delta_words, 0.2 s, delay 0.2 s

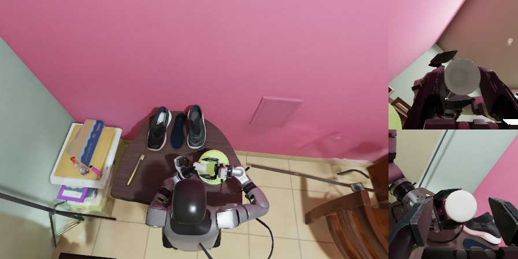R 63 967 334, -99 -11 6, 11 -53 84, 69. L 34 980 349, 57 -81 14, -57 -51 -64, 38. Camera 1205, 2 87 49, 100 -2 0

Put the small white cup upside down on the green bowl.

R left 2 up 1 tipaway 0 close 1 L right 0 close 14
